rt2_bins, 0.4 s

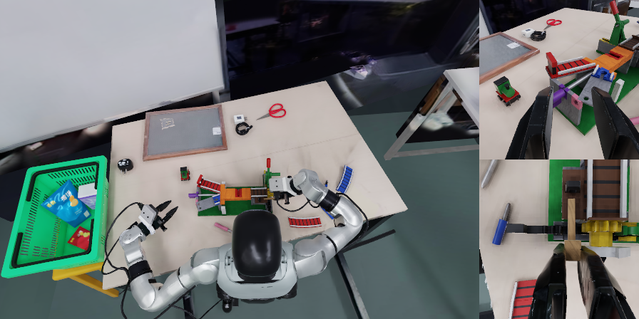R 261 -86 116, 0 50 -87, 100 2 1, 11. L 210 287 174, 73 -66 -17, -67 -74 0, 29. Camera -153 31 1095, 51 2 -86, -1 -100 -2

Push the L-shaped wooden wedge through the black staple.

0 127 131 124 128 130 129 255 128 128 128 128 128 128 163
